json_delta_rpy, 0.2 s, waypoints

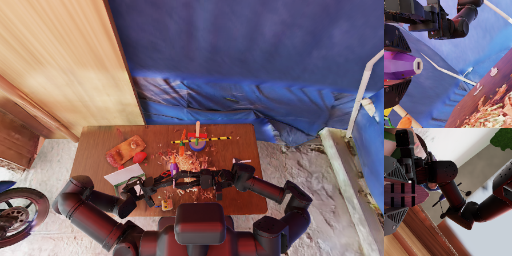R 264 98 293, -7 100 1, 65 3 76, 40. L 315 106 204, 38 -92 6, 73 26 -63, 44. Camera 64 8 1268, 45 1 -90, -1 -100 -1

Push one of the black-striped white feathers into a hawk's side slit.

{"right": {"position": {"x": 3.7, "y": -0.2, "z": -4.7}, "rotation": {"roll": -0.4, "pitch": 0.1, "yaw": -0.5}, "grip": 0.00}, "left": {"position": {"x": -1.2, "y": -0.9, "z": 1.0}, "rotation": {"roll": -0.2, "pitch": -0.1, "yaw": -0.3}, "grip": 0.00}}
